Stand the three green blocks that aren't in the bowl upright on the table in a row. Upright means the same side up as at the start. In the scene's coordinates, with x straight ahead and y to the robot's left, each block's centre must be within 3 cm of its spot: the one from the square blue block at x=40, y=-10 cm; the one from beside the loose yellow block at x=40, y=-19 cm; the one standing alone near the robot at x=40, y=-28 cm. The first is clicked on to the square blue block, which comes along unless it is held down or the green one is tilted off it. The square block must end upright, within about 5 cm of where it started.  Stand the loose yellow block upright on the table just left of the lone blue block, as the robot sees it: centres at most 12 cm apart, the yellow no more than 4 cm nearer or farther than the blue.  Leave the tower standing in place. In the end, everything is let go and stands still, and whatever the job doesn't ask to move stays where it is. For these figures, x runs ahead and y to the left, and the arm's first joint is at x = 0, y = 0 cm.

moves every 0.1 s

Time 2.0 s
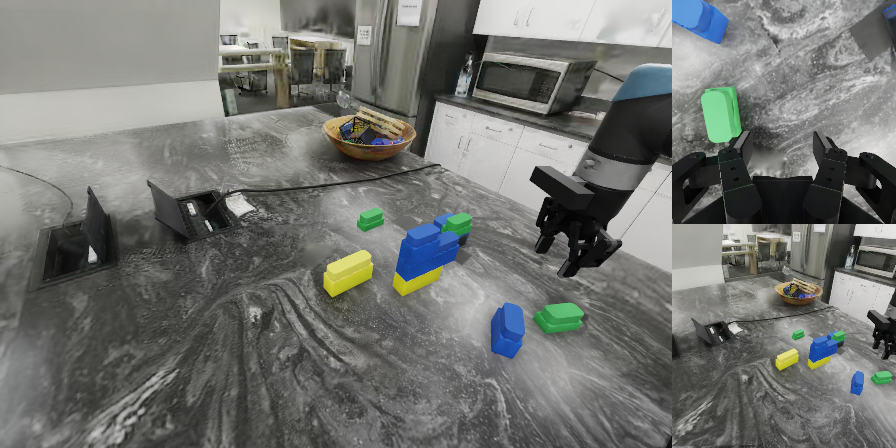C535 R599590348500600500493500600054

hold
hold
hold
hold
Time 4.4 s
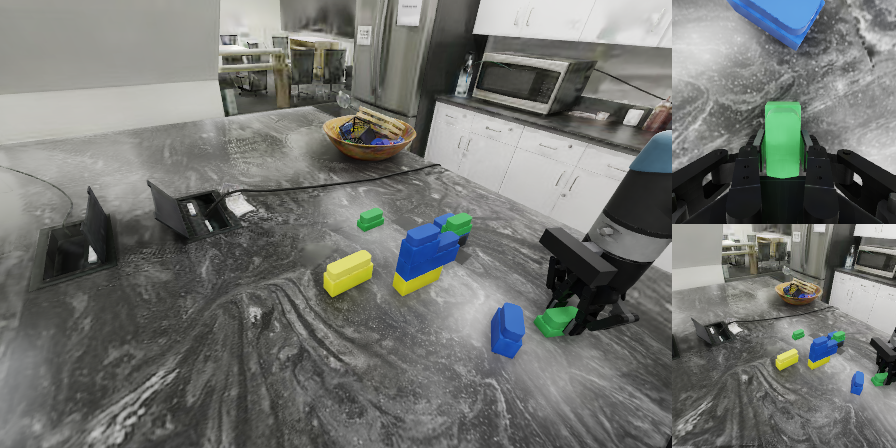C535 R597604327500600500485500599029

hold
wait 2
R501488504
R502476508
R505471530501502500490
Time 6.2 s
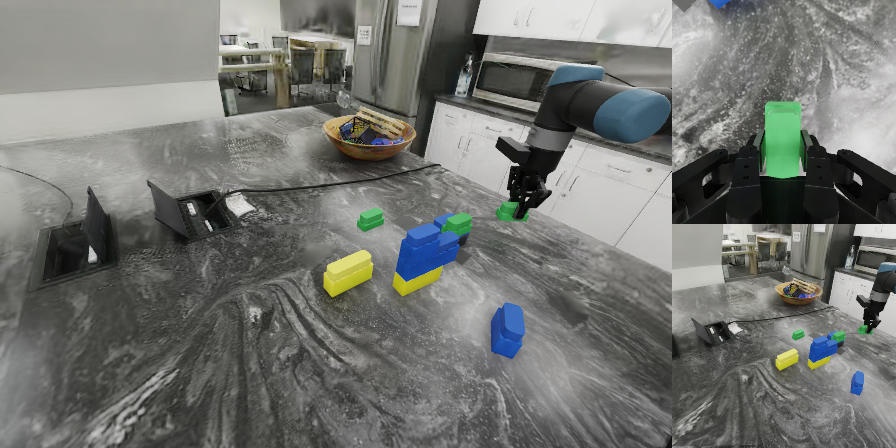C535 R610595401500600500504500600029

R507520539
R504523520
R502522509
R501515501
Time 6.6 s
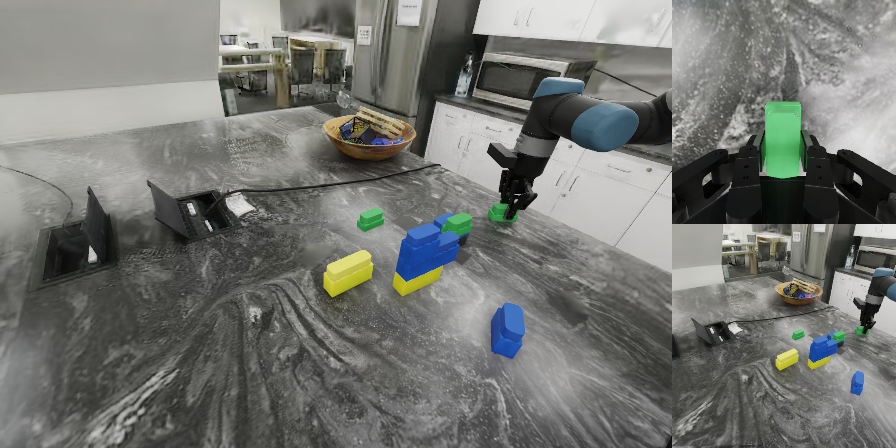C535 R611603409500600500505500600029

R501510500
R501504499
R501503499
hold
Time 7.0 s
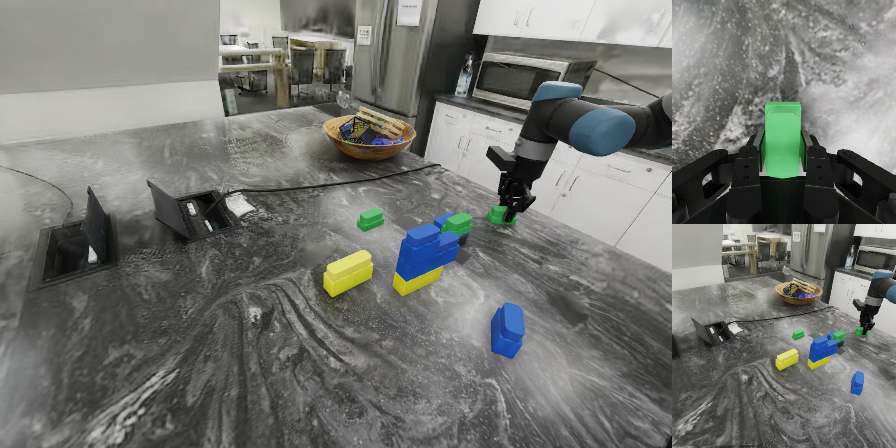C535 R611604409500600500505500600029

hold
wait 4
R500501499500501500525
R500501499500501500525
R500499499500500500525
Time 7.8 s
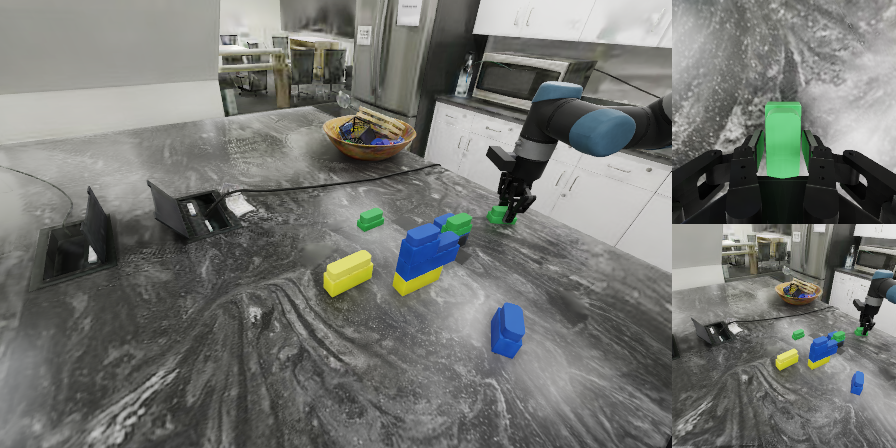C535 R611604409500600500506500600041

R500496499499500500518
R500482499500500500507
R499469500
R483459490501492500500
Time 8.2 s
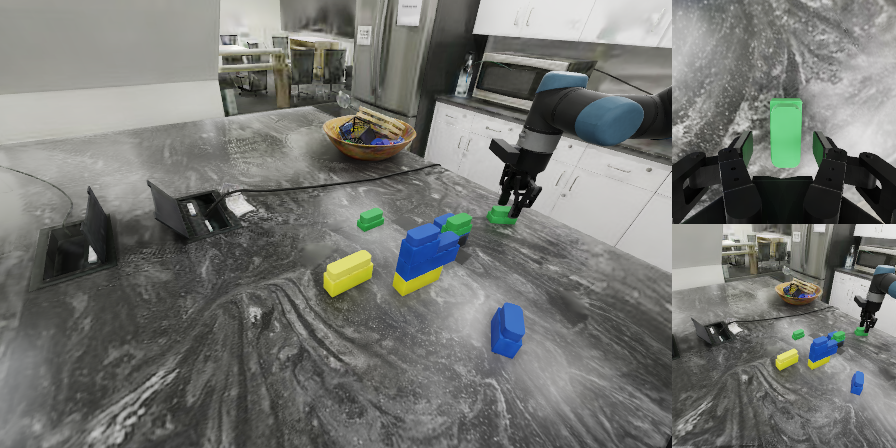C535 R611598408500600500505500600054

R467458480500485500500
R450465468500478500500
R444473465501478500500
R440482462501477500500
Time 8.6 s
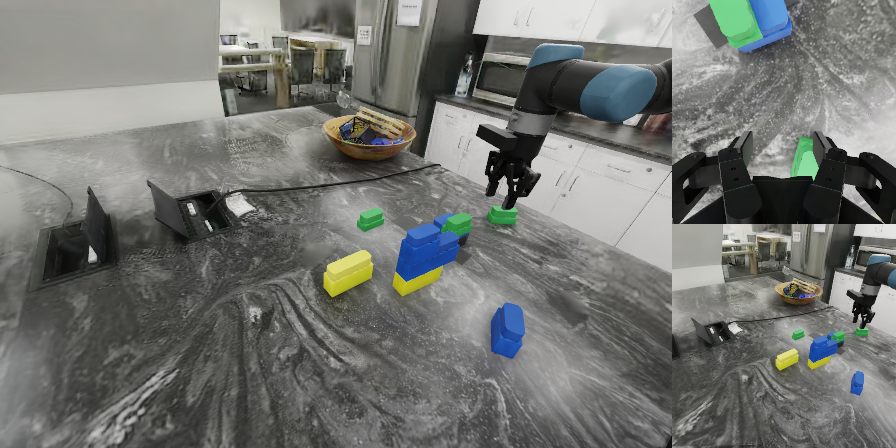C535 R594587397500600499480501598054

R441484462501478500500
R447487466501480500500
R452488469501482500500
R462490476501486500500
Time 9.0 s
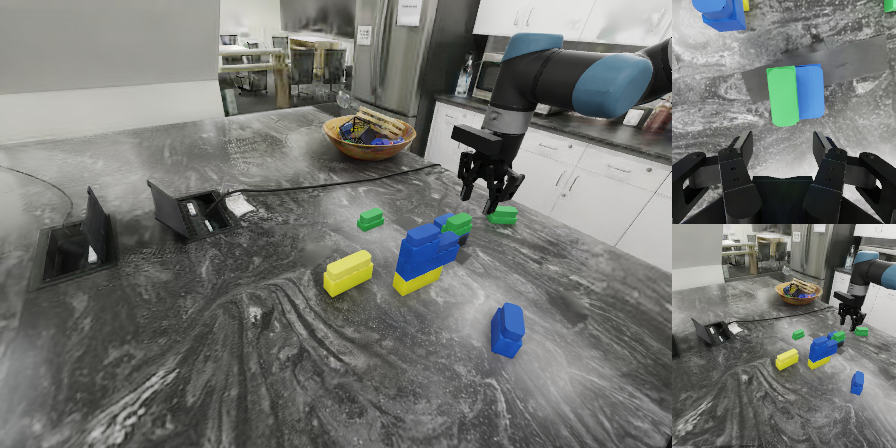C535 R575583385500600500457500590054

R469491480500488500500
R483495490500494500500
R492498496500497500500
hold
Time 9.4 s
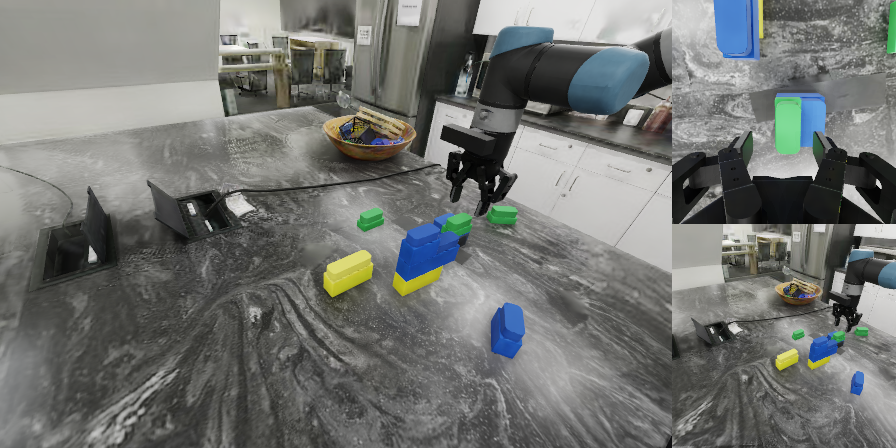C535 R569581381500600500450501587054

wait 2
R499509502
R499519504
R499525503
R500523502
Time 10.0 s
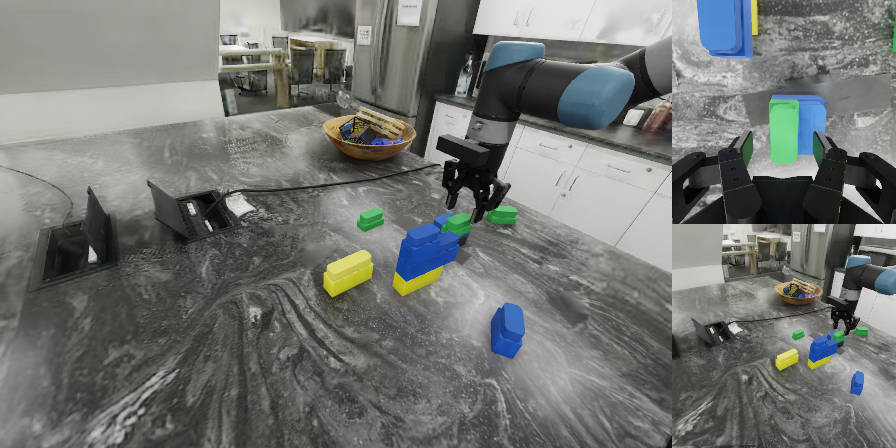C535 R569587382500600500450500586054

R500518500
R500514500
R501507500500500500492
R501504500500500500492
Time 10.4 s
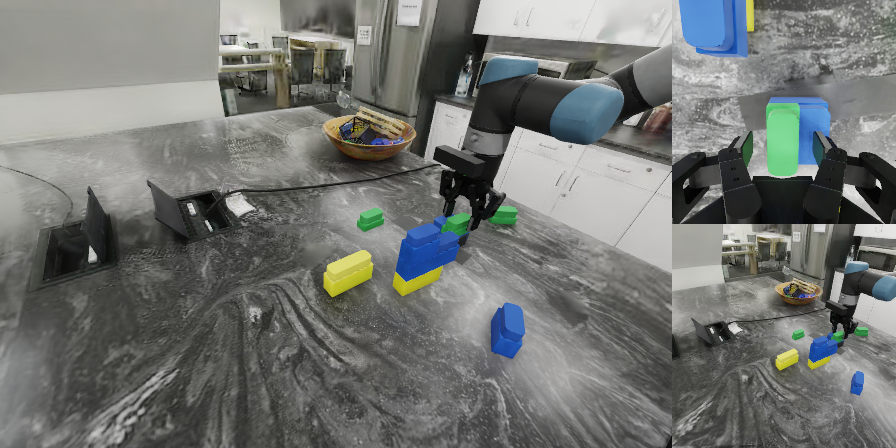C535 R569592382500600500450500586050

R501501499500500500460
R500500499500500500460
R501500499500500500460
R500500500500500500469
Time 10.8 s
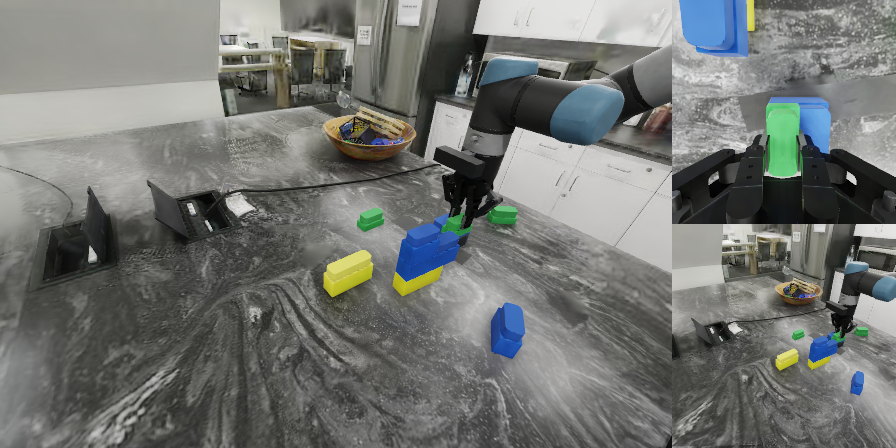C535 R569592382500600500450500586021

R500500500500500500479
R500500500500500500479
R500500499500500500479
R500500499
R500500500496500498490
R500501500493500496490
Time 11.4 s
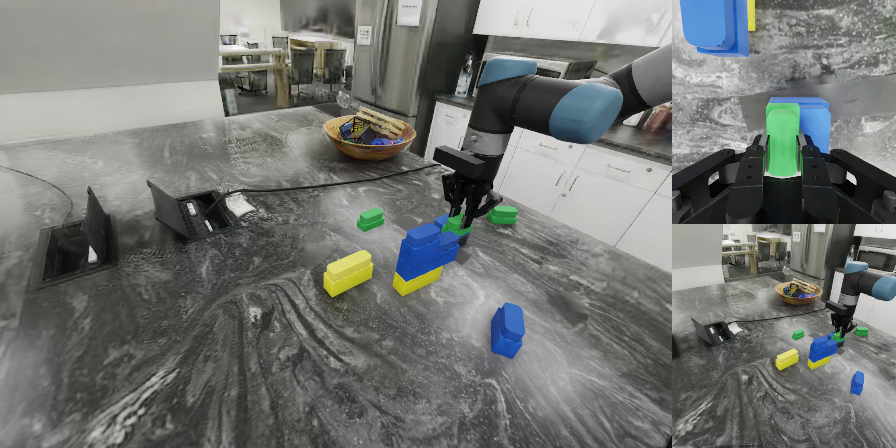C535 R569592382502600498450503586021

R500501501490500494490
R500500501489500494490
R499500501488500493490
R499500501488500493490
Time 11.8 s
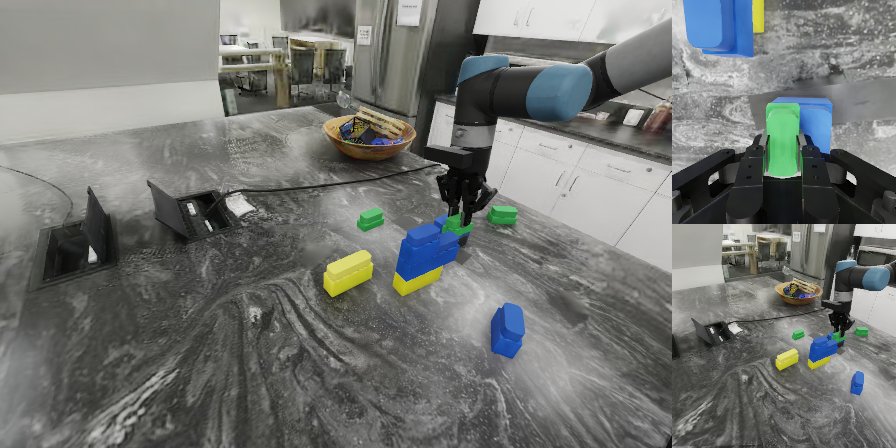C535 R569591382509598484450519585021

R500498501491500495490
R500495500494500497490
R500488499500500500490
R500482500505500502490
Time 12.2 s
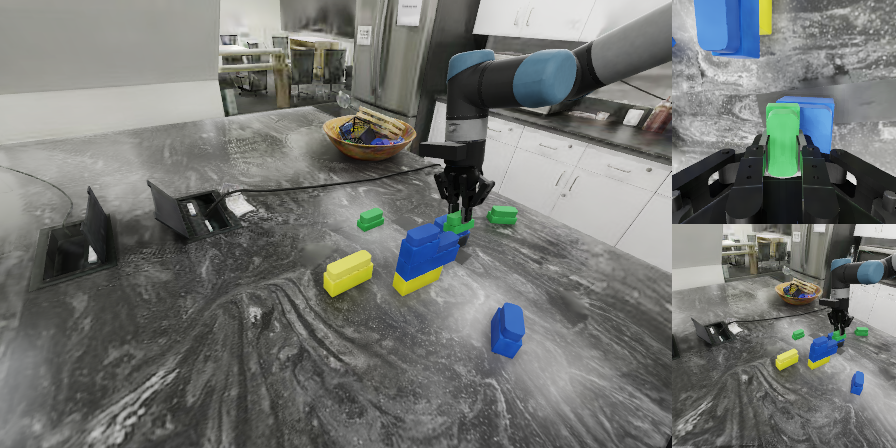C535 R569588382512597479451524584021

R501477499513500507490
R501475499518500510490
R500483499513500508490
R500492500506500504490
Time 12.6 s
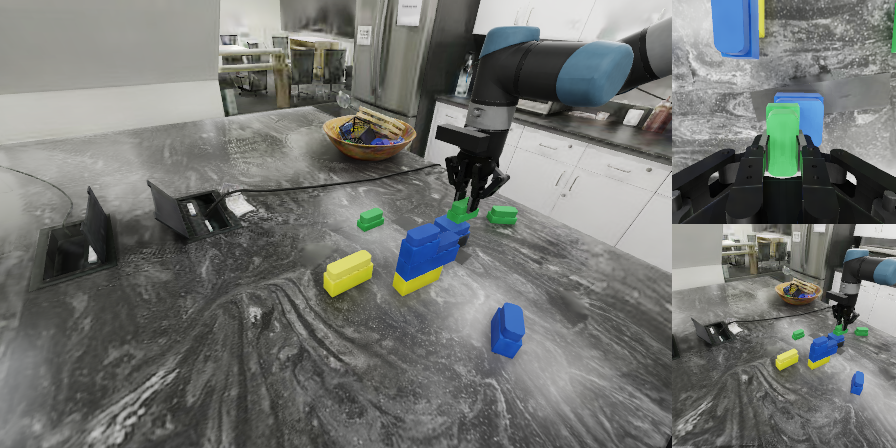C535 R569582382503600495450506586021

hold
hold
R499498501
R499498501
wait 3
R511497494500507500490
